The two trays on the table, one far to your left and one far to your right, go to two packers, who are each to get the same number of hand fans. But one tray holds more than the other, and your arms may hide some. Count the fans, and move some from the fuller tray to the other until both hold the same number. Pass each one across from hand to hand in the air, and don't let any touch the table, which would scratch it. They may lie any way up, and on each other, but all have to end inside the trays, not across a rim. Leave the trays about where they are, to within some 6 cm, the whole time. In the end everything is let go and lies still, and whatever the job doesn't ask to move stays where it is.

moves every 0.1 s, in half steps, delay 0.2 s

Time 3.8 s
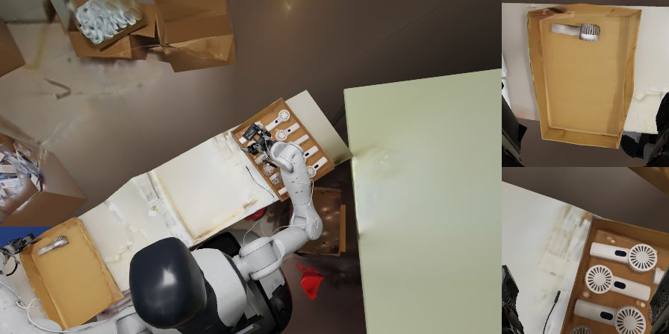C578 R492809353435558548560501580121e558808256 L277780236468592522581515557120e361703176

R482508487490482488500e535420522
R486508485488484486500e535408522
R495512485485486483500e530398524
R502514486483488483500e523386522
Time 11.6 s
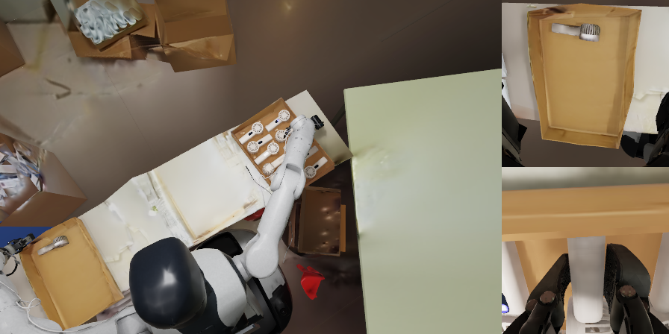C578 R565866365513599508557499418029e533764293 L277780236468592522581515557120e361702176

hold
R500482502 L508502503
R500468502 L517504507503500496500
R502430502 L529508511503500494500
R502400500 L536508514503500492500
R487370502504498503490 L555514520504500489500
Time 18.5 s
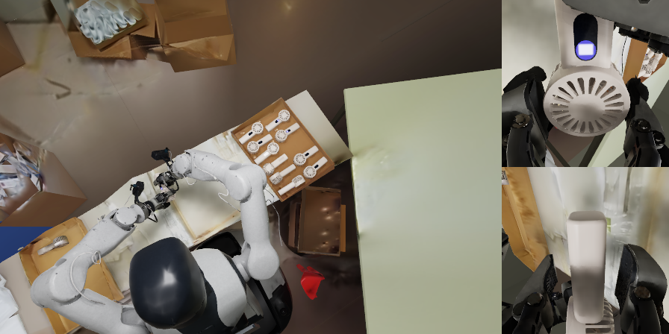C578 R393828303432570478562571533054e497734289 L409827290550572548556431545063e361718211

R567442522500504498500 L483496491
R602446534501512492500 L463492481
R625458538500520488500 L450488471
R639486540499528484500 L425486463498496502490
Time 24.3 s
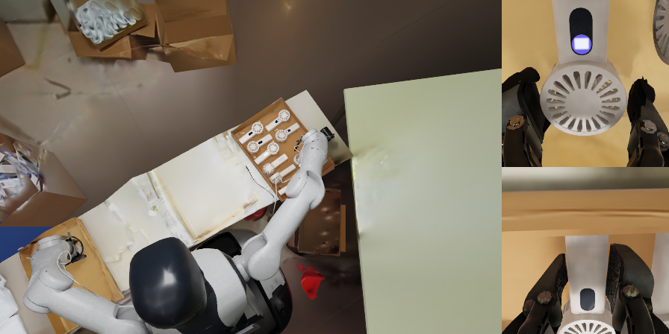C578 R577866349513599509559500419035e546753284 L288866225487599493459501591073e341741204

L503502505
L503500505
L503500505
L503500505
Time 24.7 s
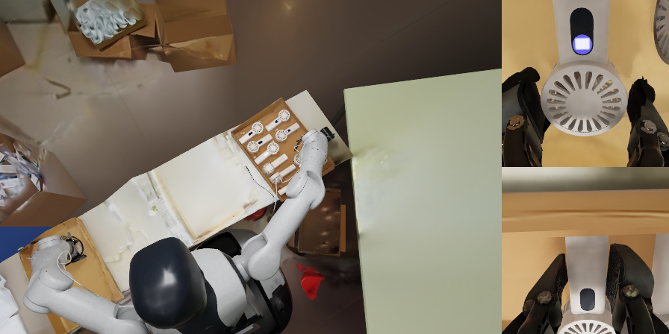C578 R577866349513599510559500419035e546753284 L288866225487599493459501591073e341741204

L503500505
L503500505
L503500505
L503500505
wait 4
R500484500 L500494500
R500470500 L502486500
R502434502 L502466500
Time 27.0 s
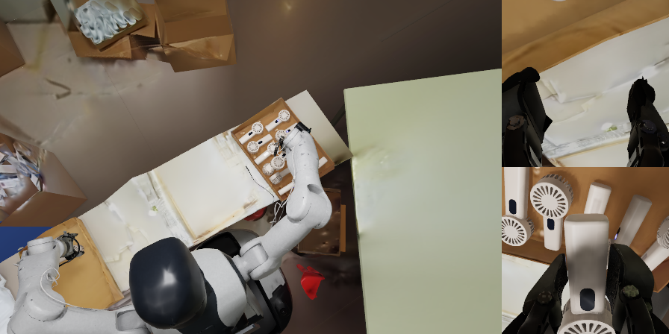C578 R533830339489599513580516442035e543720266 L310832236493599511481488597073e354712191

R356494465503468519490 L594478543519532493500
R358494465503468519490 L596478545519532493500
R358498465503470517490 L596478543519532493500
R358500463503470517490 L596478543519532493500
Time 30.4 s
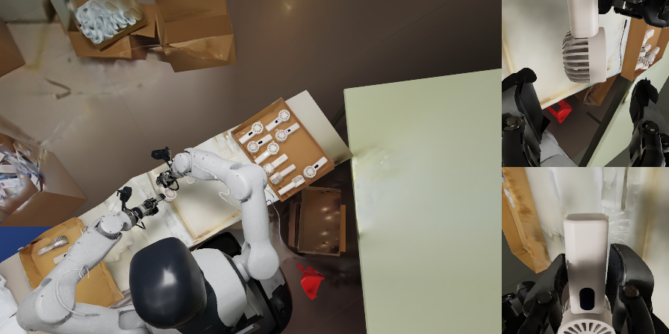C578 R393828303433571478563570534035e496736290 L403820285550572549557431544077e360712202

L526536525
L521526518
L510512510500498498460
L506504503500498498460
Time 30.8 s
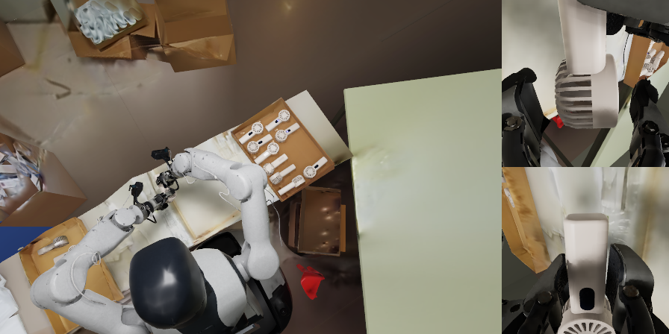C578 R393828303433571478563570534035e496736290 L408828290550572548557431544077e362718211

L502500500500500500460
L502500500500500500460
L502500500500500500460
L502500500500500500460
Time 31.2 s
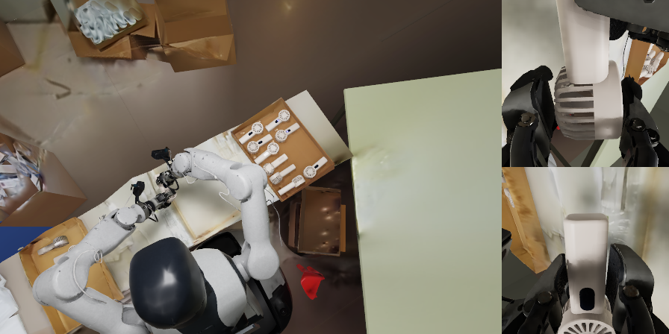C578 R393828303433571478563570534035e496736290 L409828291550572549556430544053e362719212

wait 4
R500500500500500500526
R500500500500500502526
R500500500500500502522
R502502500500500500506
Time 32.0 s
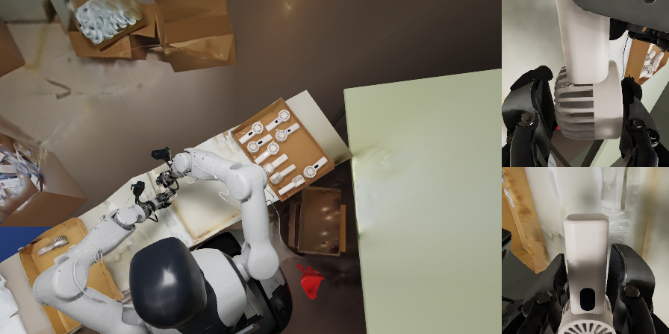C578 R393828303433571478563570534054e496736290 L409828291550572548556430544053e362719212

hold
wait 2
R511492506
R521482508
R546456518 L487496494
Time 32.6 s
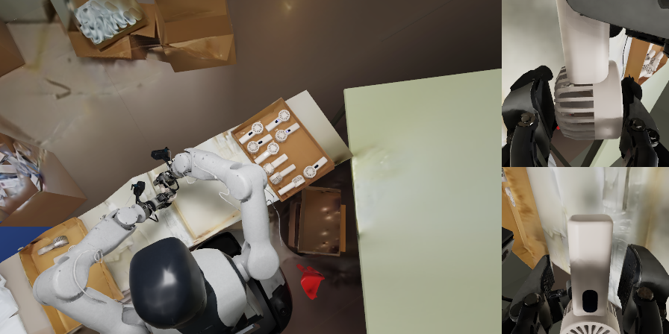C578 R393828303433570477562571534060e498735289 L409828291550572548556430544053e362719212

R567438524 L478494488
R600442532501514492500 L452488473
R624458532498524486500 L432482462500498500490
R638486526497532481500 L402484446496488501490
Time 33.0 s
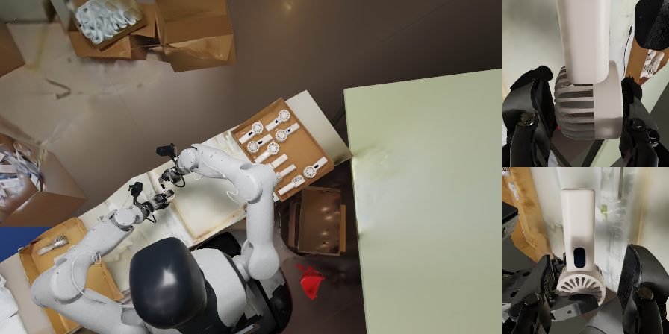C578 R406819307434572479565569532060e508730286 L405827288550572548557430544053e360717208

R640508522496538479500 L392486434489482502490
R643520517496540479500 L387496424483470503490
R643518519496540479500 L390504420479462504490
R641518518494540477495 L395512415475456506490
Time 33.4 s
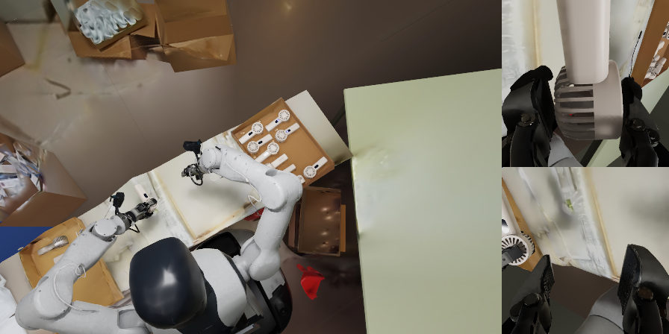C578 R435820312442581492580558512060e526723278 L384825276543576549551435556053e356713196

R641518520496540477495 L397514417472452507490
R641518520496540477495 L401514418472452507490
R643520519496540477500 L401516418474452508490
R643520521496540477500 L399516415472450507490
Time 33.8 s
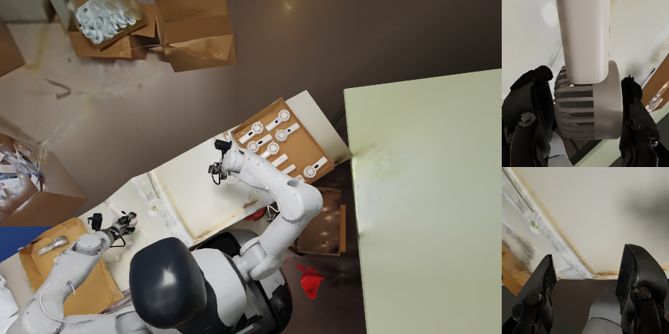C578 R464824315457590503589543486055e538719269 L362829258523587544531451581053e356708185

R643520519496540479500e511478459 L399516415473450505490
R643520519496540477500e502478466 L399516417472452507490
R647520519496540475500 L397516417472452507490
R645520519494542475495 L397516417472452507490
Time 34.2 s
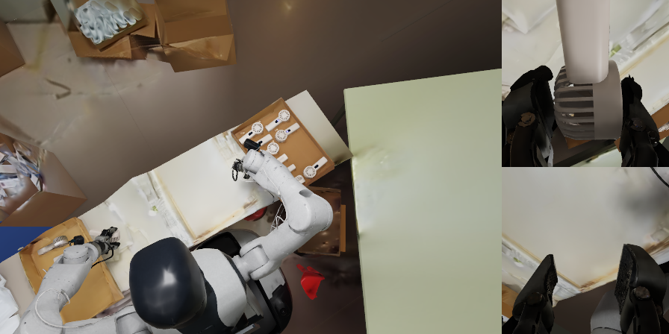C578 R493829319474596510587528460054e542716261 L342833240506595531501469595053e358705181

R646520521496542475495 L395518417472450509490
R646520521496540475500 L397518417470452509490
R647522519494540477500 L399518417470452507490
R631520517496536479500 L409516427477458506490
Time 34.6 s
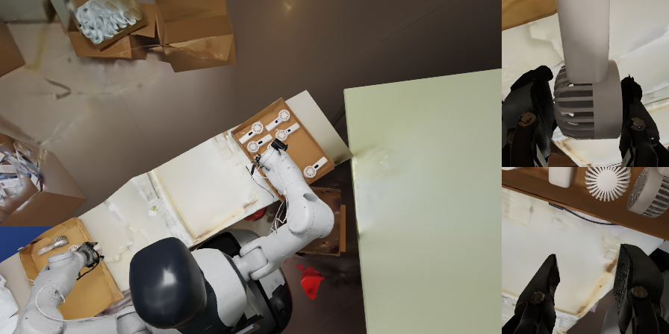C578 R522833322493599511576512436049e542715259 L322836223494599511468488594053e358706184

R616520512497532481500 L422514436479466506490
R578514507496522487500 L447510456485476505490
R552510505497514491500e489504516 L464506471489484502490
R524504502499506496500e490500510 L484502487496494501490
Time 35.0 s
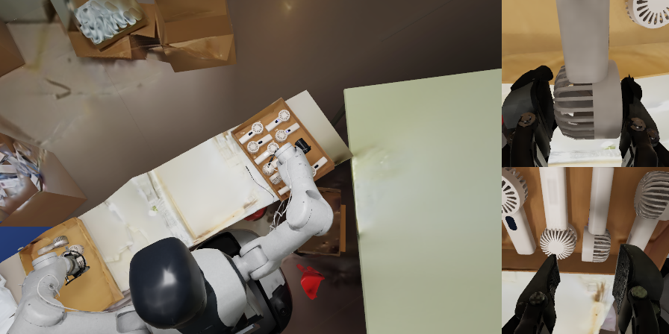C578 R544836325508599508561501421049e542716262 L307838210489599494445499584053e355710189

R513500498 L492500497
R504498501
R504500501
hold
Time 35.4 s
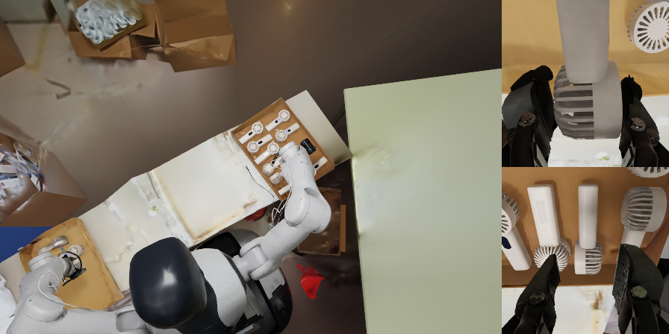C578 R547837325510599507559500419049e541717264 L305838209489599492443500582053e354711190

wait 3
R502512500498500502500 L498516498
R502526500497502506500 L498530498
R498562500492502513492 L498562498
R498588500487502518492 L496584499
R498596498489502514494 L499592496
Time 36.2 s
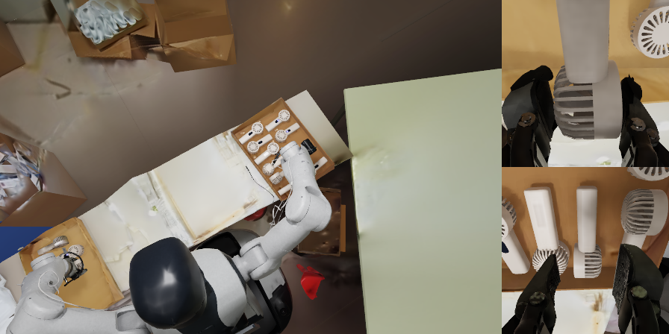C578 R547842325506600505559500419047e543722267 L304844209488599492443500582053e351715192

R500590500495502507500 L499588496498498498490
R498572500 L498570498
R498556498 L498554498
R498538500 L498536500
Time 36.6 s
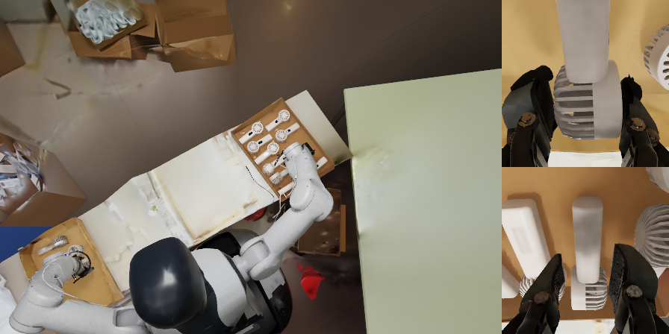C578 R547860325500600500558500418041e547733274 L304861208489599491443501582053e345725196

R498530500 L500526500
R500516502500500500460 L500512502500500498514
R498506500500500500460 L500504502500500498511
R498500502500500500471 L499500504500500500509
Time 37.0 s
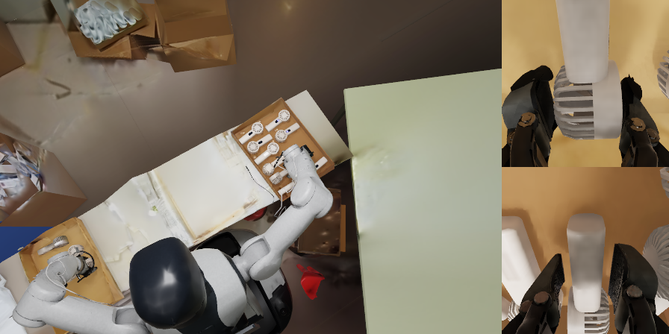C578 R547866325500600499558500418029e549738276 L304866207489599491443501582053e342730198

R500500502500500500471
R498500500500500500471
hold
hold
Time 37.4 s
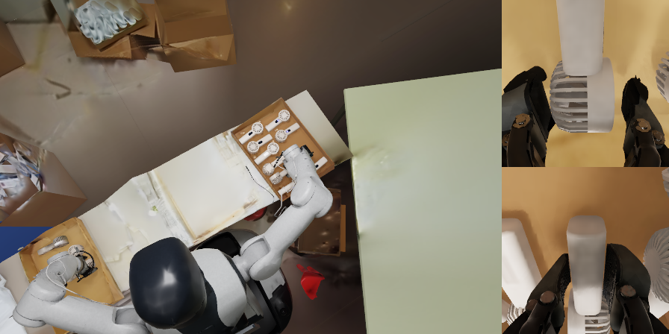C578 R547866325500600499558500418029e548737276 L304866208489599491443501582063e342730198

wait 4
R500484500 L500490500
R500470500 L502480500
R502430502 L504452503
R500400502 L506432503
R485376505504496503490 L505406507
R469370503503492505490 L507390505502502500500
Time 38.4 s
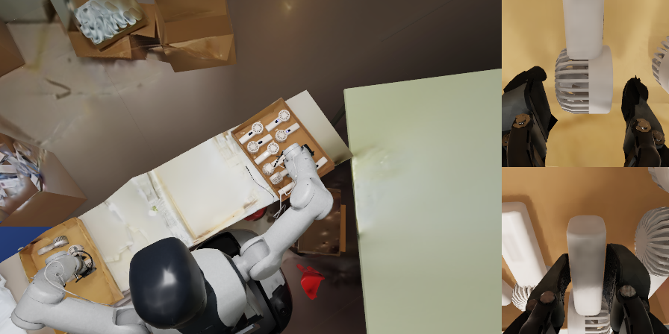C578 R547854324500600499558499419029e546730272 L304858208489599491443502582063e346724196

R430398496506480511490 L523394522508512499500
R396430490507472516490 L541408534514520498500
R363466480506466521490 L568434550521532496500
R353482482508464524490 L584452563525540496500
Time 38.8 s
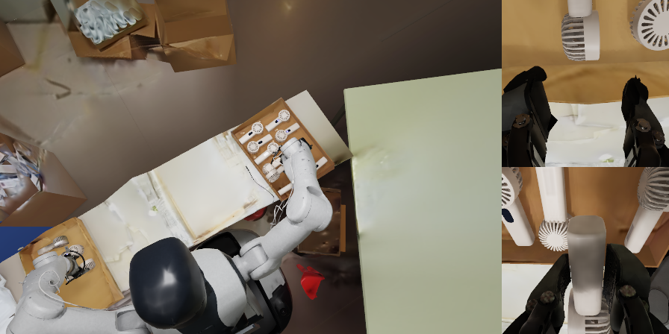C578 R534835323493600501567506426029e542718264 L309838212490599496449498586063e355711189

R349492480506462523490 L597466572525544494507
R349492480506462523490 L601470574525544494507
R348494478506462523490 L601472572525544494508
R348496476506462523490 L601472572527546495500
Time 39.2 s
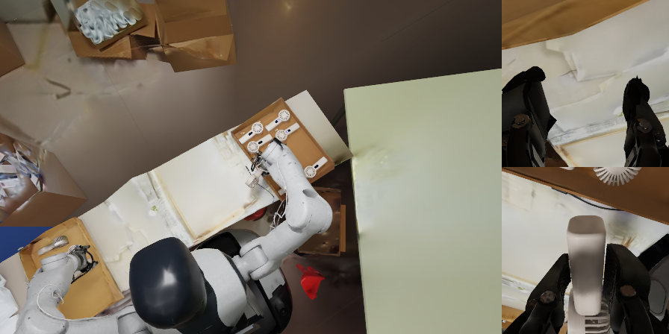C578 R503832320476597502582521446029e541717263 L326831226494599515476484596068e361703181

R348496476506462523490e471512540 L601472572527546495505
R350496476506462523490e462514544 L601474570526546492500
R352498476506462521490 L601474570526546492505
R352498478506462521490 L601474570526546492500
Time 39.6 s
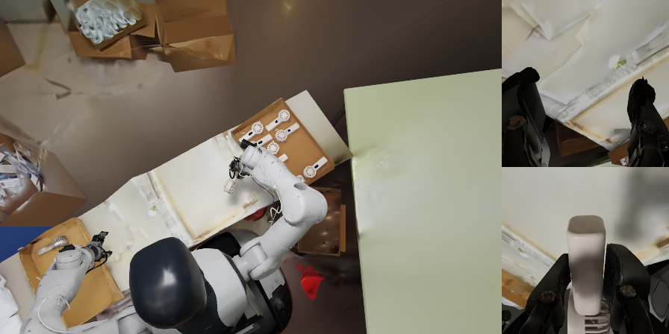C578 R472831315460592498588538470029e537720270 L346826241506594533507466594074e364701177

R352498478506462521490 L603472571525546494505
R352498478506462521490 L602474568525546494500
R352498476506462521490 L602474568526546492505
R352498476506462521490 L602474568526546492500
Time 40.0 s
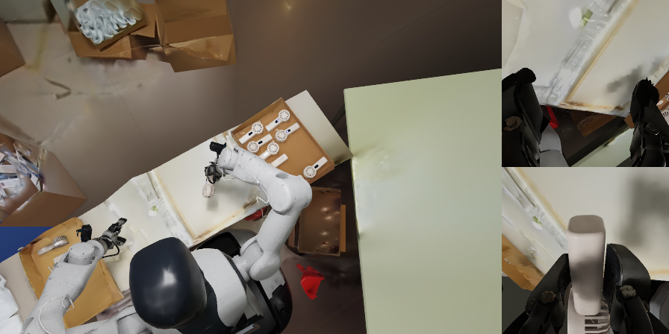C578 R442829311447585491585552496029e525724280 L366820257522586546534450579080e362702178

R352498476506462521490 L597474570525546494505
R350498476506462521490 L596476567523544494500
R366498479507466519490 L579480556519536495500
R379500481505470519490 L565484546517530497500
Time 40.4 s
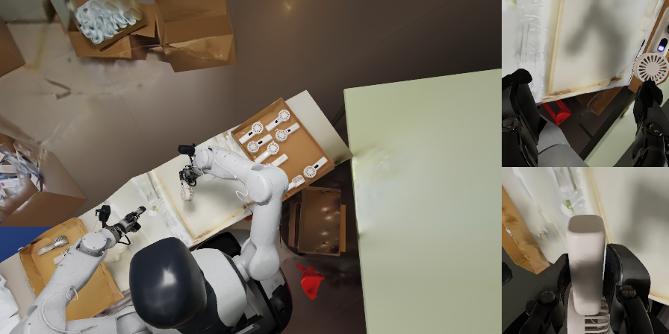C578 R412828307439576479574565520029e508731287 L386815271541576550553436555085e360705185

R417502488502480513490 L545490530513522498500
R446502493501486506490 L531492520509514497500
R476500498501494504490 L515496509504508499500
R490498500 L506498503
